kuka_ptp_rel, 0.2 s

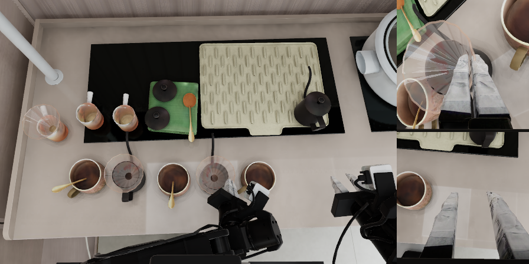R joints -1 58 -53 30 5 -4, 247 -322 221, 74 7 -67, 10 -100 0, 34. L joints -76 130 -101 31 53 -19, 251 -93 103, 78 -8 -61, -44 -78 -45, 5. Camera 154 -1 853, 30 -1 -95, 0 -100 1

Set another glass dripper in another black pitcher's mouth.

R: GRIP(34.8)
L: PTP_REL {A1 -0.10, A2 0.02, A3 0.56, A4 -0.93, A5 0.41, A6 0.19}
L: GRIP(24.0)
